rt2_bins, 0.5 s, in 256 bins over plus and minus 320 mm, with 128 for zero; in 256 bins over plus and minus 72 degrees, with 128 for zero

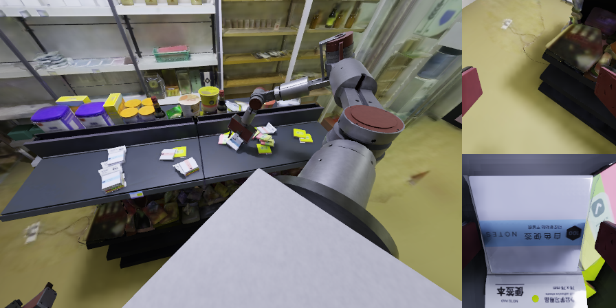R 479 -595 39, 31 8 -95, 94 11 32, 84. L 560 433 -93, 75 3 -66, 3 -100 -1, 84. Base. Head -49 49. Camera 38 -43 700, 44 -51 -74, -75 -67 2

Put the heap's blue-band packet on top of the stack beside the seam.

0 128 128 126 128 128 128 0 128 128 128 128 128 128 0 128 128 128 128 128
